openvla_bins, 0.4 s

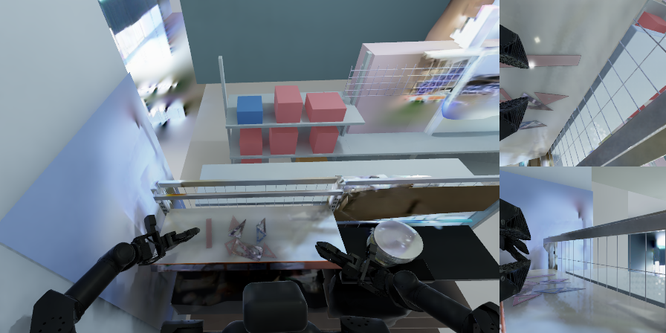R 283 331 937, -82 -39 42, 3 70 71, 26. L -244 305 1035, 63 -4 77, 63 -54 -55, 38. Camera 1037, -3 -70 -72

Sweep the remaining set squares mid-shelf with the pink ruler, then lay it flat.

128 128 128 128 128 128 71 128 129 128 128 128 128 105
